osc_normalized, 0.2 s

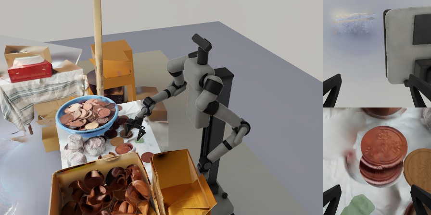R 441 -93 57, 53 45 -72, 65 -76 1, 89. L 123 295 -167, 9 -1 -100, -8 -100 0, 89. Base. Camera 706 1310 1256, -26 -78 -56, -95 32 0

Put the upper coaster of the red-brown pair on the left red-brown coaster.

[0.070, -0.039, 0.006, 0.003, -0.017, -0.015, -1.00, 0.000, 0.000, 0.000, 0.000, 0.000, 0.000, -0.98, 0.000, 0.000, 0.000]
